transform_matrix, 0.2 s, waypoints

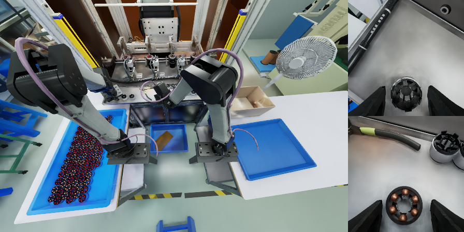R 368 78 18, 70 29 -65, 39 -92 1, 52. L 361 396 37, 43 33 -84, 61 -80 -1, 44. Camera -87 0 565, 47 -1 -88, -2 -100 1
right matrix: 0.594 0.390 0.704 0.368 0.261 -0.921 0.290 0.078 0.761 0.012 -0.648 0.018; gripper: 0.052
left matrix: 0.670 0.606 0.429 0.361 0.505 -0.796 0.334 0.396 0.544 -0.007 -0.839 0.037; gripper: 0.044

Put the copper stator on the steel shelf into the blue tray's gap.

right matrix: 0.591 0.392 0.705 0.370 0.258 -0.920 0.295 0.080 0.765 0.007 -0.644 0.022
left matrix: 0.670 0.605 0.430 0.361 0.506 -0.796 0.331 0.396 0.543 -0.004 -0.840 0.037
